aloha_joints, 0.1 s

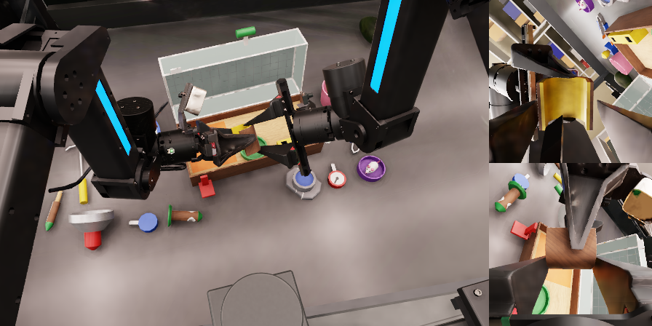R joints 8 152 51 56 -48 88, 367 -61 174, 34 81 -48, 68 14 72, 46. L joints -18 166 73 69 66 -21, 373 -40 175, 7 -98 -17, 70 17 -70, 60. Camera 32 38 713, 47 -11 -88, -24 -97 0
[-0.320, 2.902, 1.282, 1.196, 1.148, -0.363, 0.72, 0.148, 2.650, 0.894, 0.977, -0.844, 1.543, 0.54]

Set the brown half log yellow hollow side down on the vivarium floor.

[-0.320, 2.903, 1.285, 1.188, 1.154, -0.360, 0.74, 0.145, 2.651, 0.896, 0.996, -0.831, 1.559, 0.00]
